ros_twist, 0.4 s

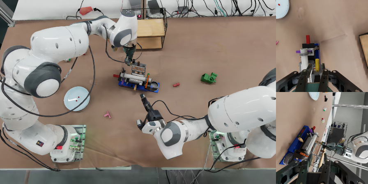R 201 17 229, 88 39 -27, 16 28 95, 35. L 465 100 173, -17 5 -98, 95 -26 -18, 31. Camera -57 34 1055, 33 2 -94, -1 -100 -2

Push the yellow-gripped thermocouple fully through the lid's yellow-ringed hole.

right_twist: {linear: {x: 0.000, y: 0.000, z: 0.000}, angular: {x: 0.00, y: 0.00, z: 0.00}}
right_gripper: {position: 0.035}
left_twist: {linear: {x: 0.001, y: 0.000, z: 0.001}, angular: {x: 0.00, y: 0.00, z: 0.00}}
left_gripper: {position: 0.031}
